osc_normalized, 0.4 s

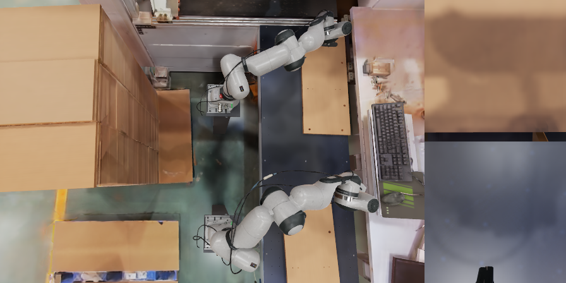R 636 -148 98, -3 20 -98, 100 9 -1, 2. L 671 962 16, 0 49 -87, -100 2 2, 84. Camera -114 -91 1513, 0 15 -99, 100 2 0

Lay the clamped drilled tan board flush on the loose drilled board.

[0.000, 0.000, 0.000, 0.000, 0.000, 0.000, 0.95, -0.034, -0.092, 0.015, 0.023, -0.006, 0.010, -0.88]
